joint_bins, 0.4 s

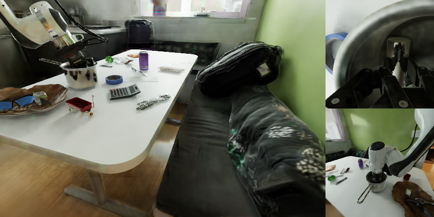R joints 25 43 4 -100 -47 150 8, 626 296 36, 34 -20 -92, -79 47 -39, 32. Camera 266 -514 324, 66 56 -50, 65 -76 3

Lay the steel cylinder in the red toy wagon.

94 108 168 127 180 95 74 1
